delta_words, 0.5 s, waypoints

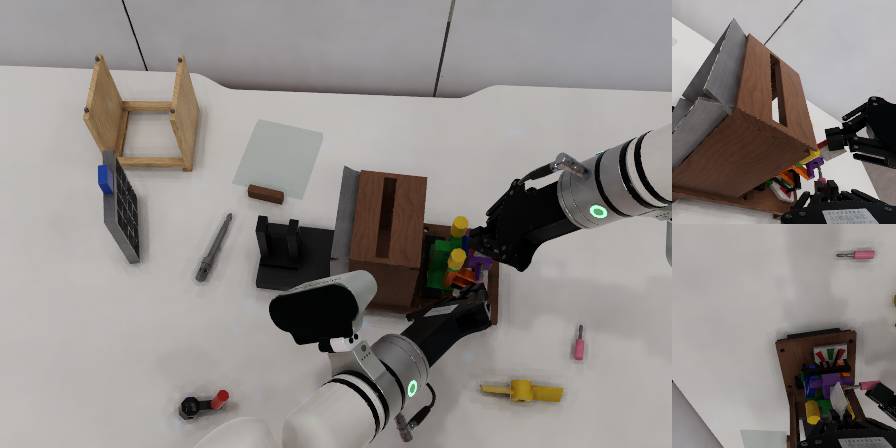R 146 650 316, -49 86 13, -23 2 -97, 6. L 140 677 267, 60 48 64, 70 -70 -13, 7. Camera 776, 0 89 46, 100 0 0

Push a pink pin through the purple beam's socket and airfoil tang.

R near 1 tipaway 0 close 6 L right 1 near 1 tipaway 0 close 7
